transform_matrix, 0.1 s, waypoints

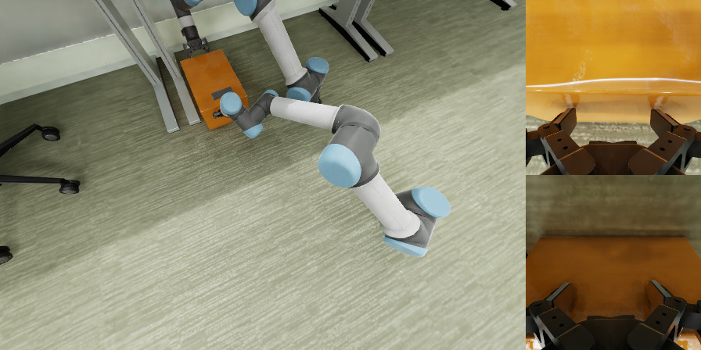R 505 -837 116, 1 52 -86, -100 1 -1, 85. L 509 -420 106, 0 -61 -80, -100 0 0, 85. Camera 596 204 797, -14 -29 -94, -90 44 0
right matrix: -0.002 -1.000 0.012 0.505 -0.857 0.008 0.516 -0.837 -0.516 -0.009 -0.856 0.116; gripper: 0.085
left matrix: 0.002 -1.000 0.001 0.509 -0.795 -0.002 -0.606 -0.420 0.606 0.000 -0.795 0.106; gripper: 0.085

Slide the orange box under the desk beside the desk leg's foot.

right matrix: -0.002 -1.000 0.005 0.506 -0.848 0.005 0.530 -0.839 -0.530 -0.003 -0.848 0.109
left matrix: -0.003 -1.000 0.004 0.504 -0.799 0.000 -0.601 -0.420 0.601 -0.005 -0.799 0.108
